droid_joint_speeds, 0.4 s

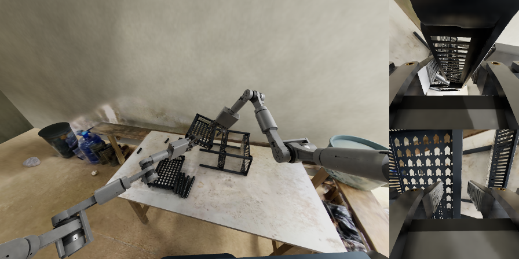R joints -37 92 110 -62 23 93 27, 724 -139 230, 29 38 -88, -25 -86 -45, 43. L joints 50 98 -52 -73 -2 17 -102, 644 -31 240, 64 -74 -20, -9 -33 94, 43. Torso joints 26. Base. Camera 55 -1 748, 81 -2 -59, -3 -100 -2

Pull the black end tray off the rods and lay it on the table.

[0.00, 0.00, 0.00, 0.01, -0.02, -0.01, 0.02, 1.00, -0.01, -0.01, 0.01, 0.00, -0.02, -0.01, 0.00, 1.00, 0.000, 0.000, 0.000, 0.000]
